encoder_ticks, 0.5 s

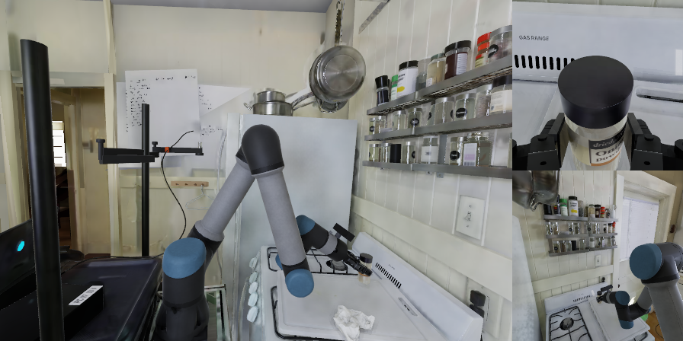R joints -195 -62 133 -218 -83 -4, 611 7 120, 84 -10 -54, -12 -99 0, 38. Camera 66 -604 512, 21 97 -8, 98 -21 5
-167,1346,3558,-435,1098,2001,38

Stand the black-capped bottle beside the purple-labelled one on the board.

-164,1393,3559,-482,1096,2003,0
